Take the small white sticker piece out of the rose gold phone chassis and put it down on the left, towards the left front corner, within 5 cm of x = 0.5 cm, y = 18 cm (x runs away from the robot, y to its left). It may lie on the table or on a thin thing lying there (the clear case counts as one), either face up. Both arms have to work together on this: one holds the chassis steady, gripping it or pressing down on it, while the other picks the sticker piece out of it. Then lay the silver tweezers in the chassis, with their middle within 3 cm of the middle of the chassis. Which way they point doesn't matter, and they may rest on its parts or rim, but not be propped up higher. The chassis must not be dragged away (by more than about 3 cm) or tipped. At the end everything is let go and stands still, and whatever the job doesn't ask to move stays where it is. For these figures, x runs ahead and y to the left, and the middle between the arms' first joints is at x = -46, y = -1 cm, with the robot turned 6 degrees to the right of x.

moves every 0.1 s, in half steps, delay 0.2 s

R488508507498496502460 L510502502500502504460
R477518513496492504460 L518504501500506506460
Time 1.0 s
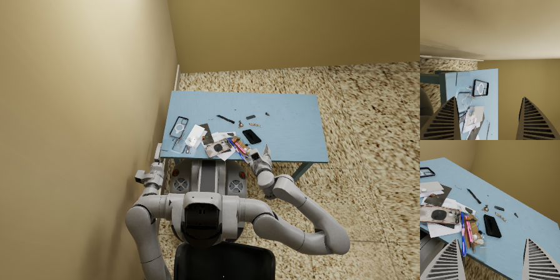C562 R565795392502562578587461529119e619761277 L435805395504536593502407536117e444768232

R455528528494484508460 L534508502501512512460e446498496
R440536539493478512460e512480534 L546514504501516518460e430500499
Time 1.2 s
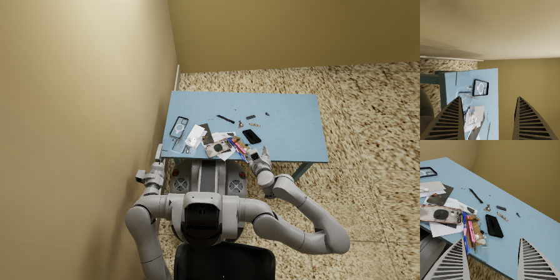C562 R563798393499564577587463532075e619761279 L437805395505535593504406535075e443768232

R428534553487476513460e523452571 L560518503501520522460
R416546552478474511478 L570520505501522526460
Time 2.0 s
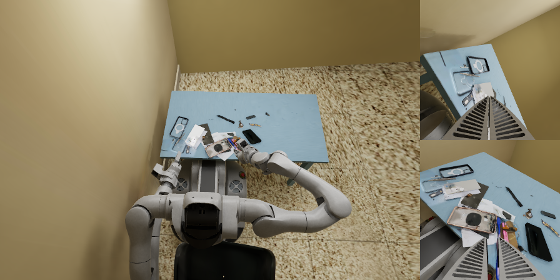C562 R540814404473578557579484559019e623749305 L464812397520538590547415525000e427776238

R465468556494488496500e464568642 L578518508503526528500
R447470559490484496500e447570665 L578518508503526528500
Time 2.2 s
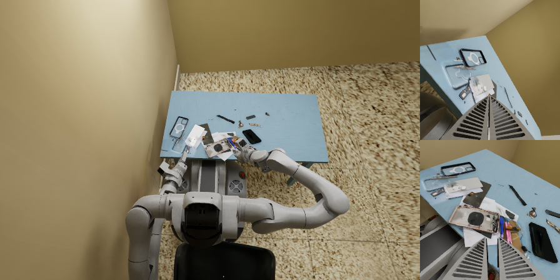C562 R540815405473579555579485560019e623751309 L471814398524540588557420520000e424780242

R419472564482476493500e422556710 L577518511503524528500
R399476567475468487500e399522737 L575518511503524530500
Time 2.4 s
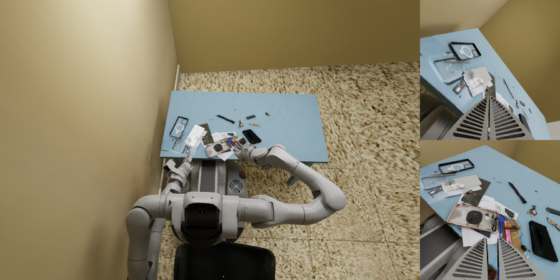C562 R540816407473581552579488560019e621757316 L480816398528542586566426514000e422785247

R389480567471464481500e391464745 L575518513503526530500
R387484563469462475500e385408738 L573518517503526530500
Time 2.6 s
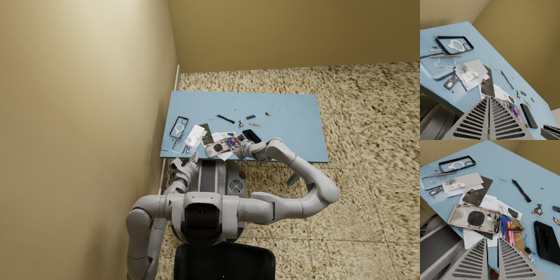C562 R535818409471585544577493563019e616761328 L487818399531544584574434508000e421790254

R399492559468464467500e374366722 L571520521503524530500
R414498554468468461500e361336699 L569522523503524528500
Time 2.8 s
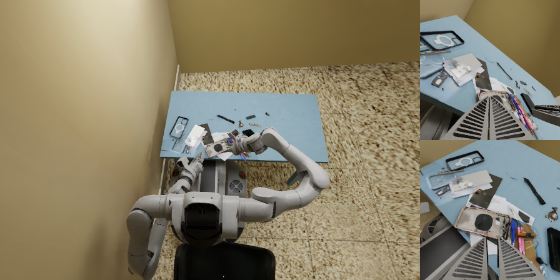C562 R524821411470591530570500571019e607759346 L497821400534548581583444498000e422797264

R428504547472474459500e347334667 L561524527503524528500
R442508549478478459500e334344632 L556524531505522528500
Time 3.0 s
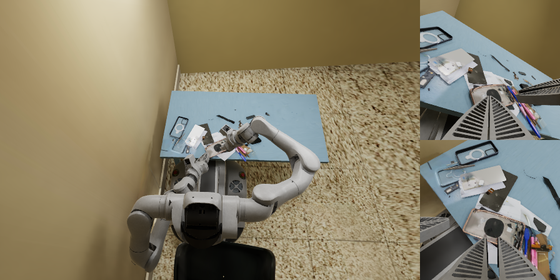C562 R516825412476596515563504577019e596748362 L505824402537551578587452491000e423802273

R452508546488484466500e346386587 L546522534505520524500
R451508532495488476500 L536524534503518520500
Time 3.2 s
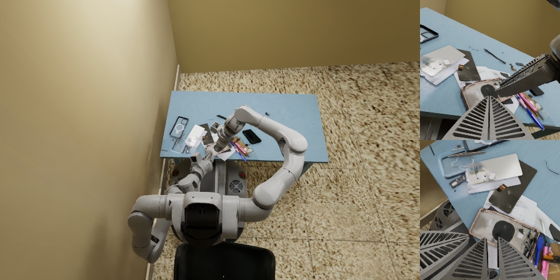C562 R513829414487599505559504580019e586739370 L509827404538553576590459485000e424804280

R464528512493492484500 L530526535503510512500
R474536501493494488500 L526526535502504506500
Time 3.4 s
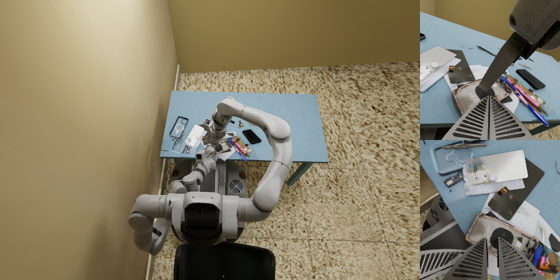C562 R508830417495600503557500582019e572732377 L513830407538556574591466478000e425807287

R488534501496496492500 L516524533
R494532500e478492503 L509518530
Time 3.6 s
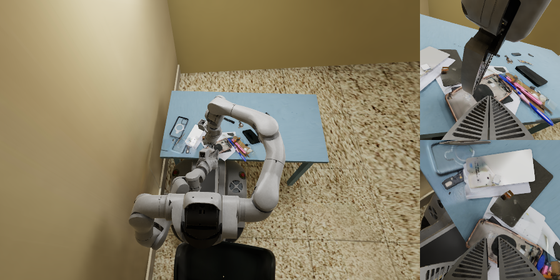C562 R506834418499600500555500583019e565732378 L515833410538556573592468477000e426808292

R500528496e494484500 L507514522
R490510508 L505510518
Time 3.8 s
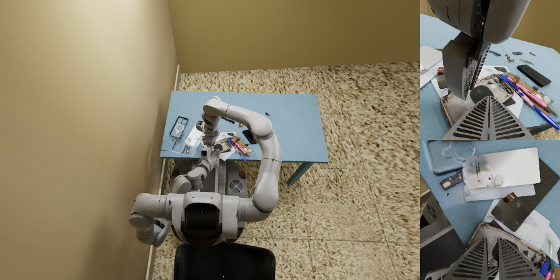C562 R506838417501600498554501584019e562731379 L517835413538556573592468476000e427808295

R492502504 L502504510
L500500504
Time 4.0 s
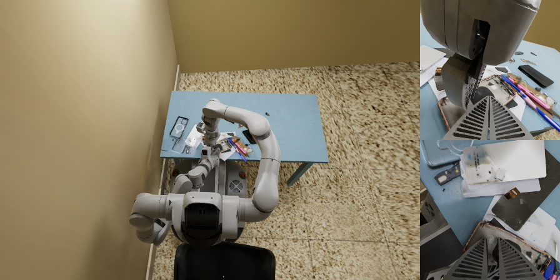C562 R505839417501600499554500584019e561731379 L517836414538556573592468476000e427808296

hold
hold
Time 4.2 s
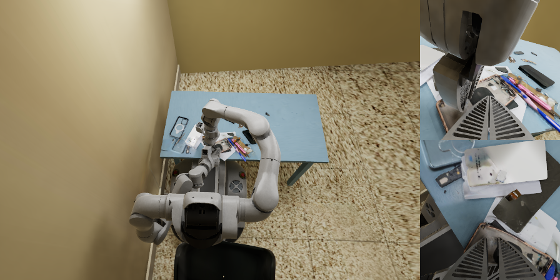C562 R505839417501600499554500584019e561730379 L517836414538556573592468476000e427808296

L500504502
L500512502
L502518500
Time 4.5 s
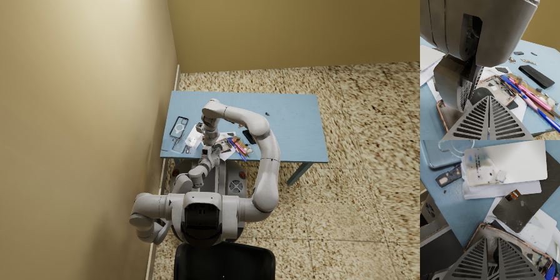C562 R505839417501600499554500584019e561730379 L517837415538556574592468476000e427808296

L500518498
L500514498
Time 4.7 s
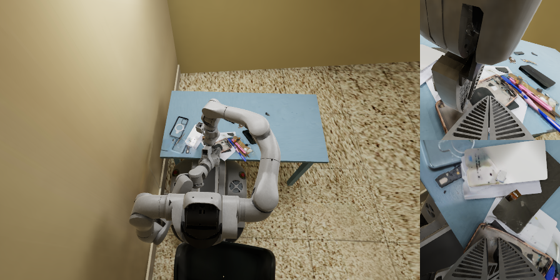C562 R505839417501600499554500584019e561730379 L517838415538556574592468476000e427808296

L498512498
L498512496
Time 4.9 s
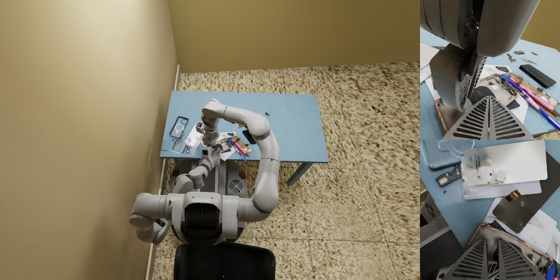C562 R505839417501600499554500584019e561730379 L518838415539555574592468476000e426808296

L498510496
L498510496
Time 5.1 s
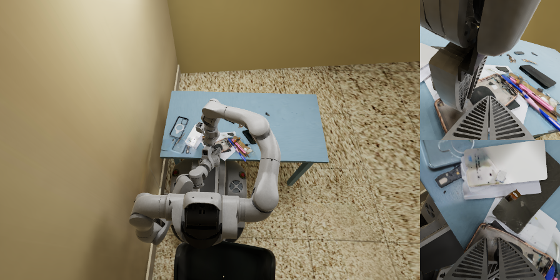C562 R505839418501600499554500584019e561730379 L518838415539555574592467476000e426808296

L498510494
L498512494
L498512496
L498512496
L498510496
L498510496
L498510494
L498510494
L498510496
L498510496
L498508494
R502500500 L498508494
R504504502 L498510496
R502506502 L498510496
R502508498e500488500 L498510496
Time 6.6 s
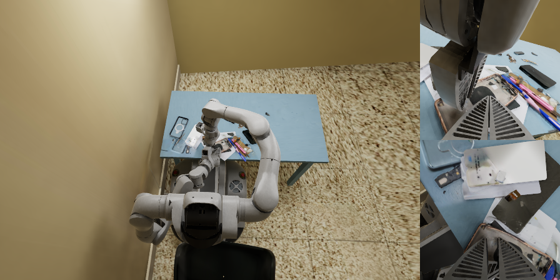C562 R505839418501600500554500584019e561730379 L518838415539555574592467476000e426808296

R502508496e500488500 L498510496
R492498498 L498510496
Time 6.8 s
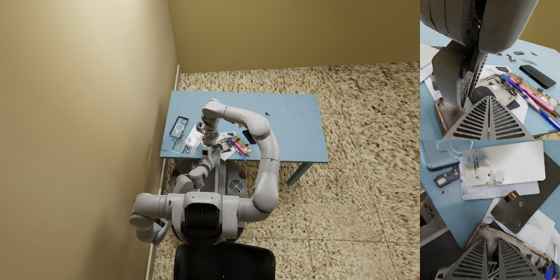C562 R506841418501600500554500584019e561729379 L518838415539555574592467476000e426808296

R494502496 L498510496
R496506494 L498510496
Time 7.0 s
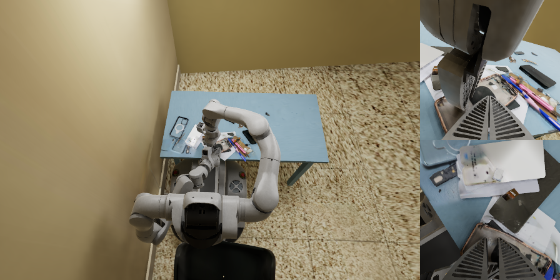C562 R506840418501600500554499584019e561729379 L518838415539555574592467476000e426808296

R498508496 L498512496
R500508496 L498512496
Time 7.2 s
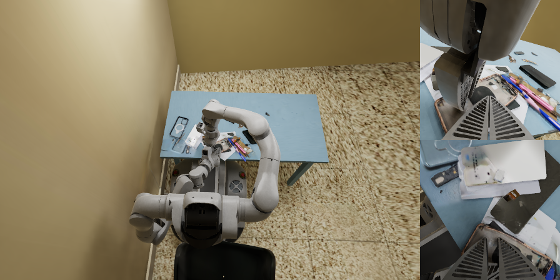C562 R505841418501600500554500584019e561729379 L518838415539555574592467476000e426808296

R500506496 L498510496
R500506496 L498510496
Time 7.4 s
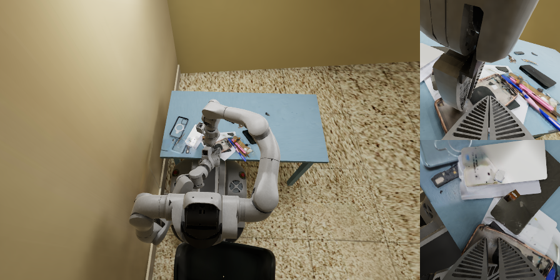C562 R505841418501600500554500584019e561729379 L518838415539555574592467476000e426808296

R500508496 L498510496
R500508496 L498510496
R500508496 L498510496
R500506496 L498510496
R500506496500500500490 L498510496
R500508496500500500490 L498512496
R502508500 L498512496
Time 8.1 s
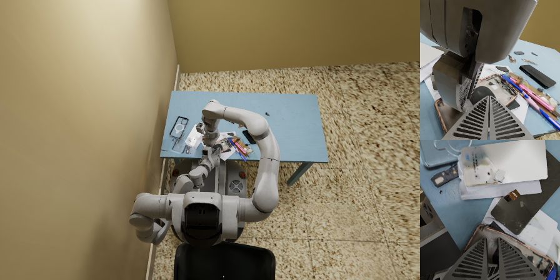C562 R505841418500600500554500584011e561729379 L518838415539555574592467476000e426808296

R504502500 L498510496
R504500500 L498510494
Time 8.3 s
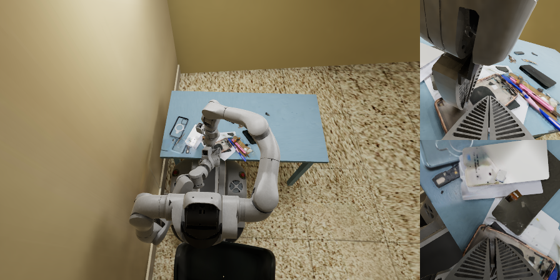C562 R505841418500600500554500584009e561729379 L518838415539555574592467476000e426808296

R504502500 L498510494
R504502500 L498510494
R504504500 L498510494
R504506500 L498510494
R504506500 L498510496
R504508498 L498510496
R504508498 L498510494
R504510500 L498510494
R504510500 L498510494
R504510498 L498510494
R504508500 L498512496
R504508500 L498512496
R504508498 L498512494
R504498498 L498510494
R504490500 L498510496
R498468500 L498510496
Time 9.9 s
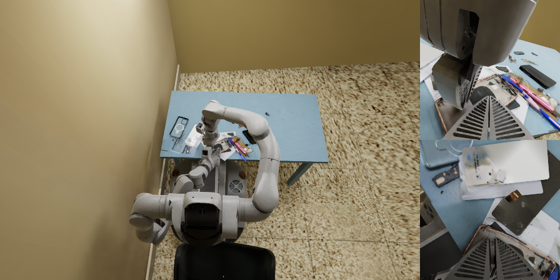C562 R505841418500600500554500584009e561729379 L518838415539555574592467476000e426808296

R490450498e484444499 L498510494
R464460500e458450500 L498508494
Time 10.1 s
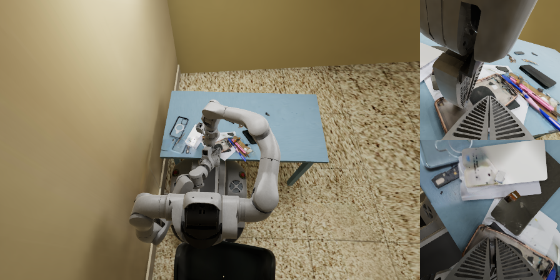C562 R505838418501600499554500584009e560726379 L518838415539555574592467476000e426808296

R437474513 L498508494
R434492505 L498508494
